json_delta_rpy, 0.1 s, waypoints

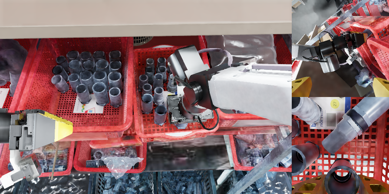R 379 -96 66, 34 3 -94, 8 -100 0, 33. L 277 162 194, 10 -96 -25, 54 26 -80, 69. Camera 50 14 616, 58 -2 -82, -3 -100 0

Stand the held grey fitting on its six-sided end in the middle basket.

{"right": {"position": {"x": -0.4, "y": -1.0, "z": -6.3}, "rotation": {"roll": -0.2, "pitch": 0.0, "yaw": -0.3}, "grip": 0.25}, "left": {"position": {"x": -0.3, "y": -0.2, "z": -0.2}, "rotation": {"roll": -0.3, "pitch": 0.3, "yaw": -0.1}}}
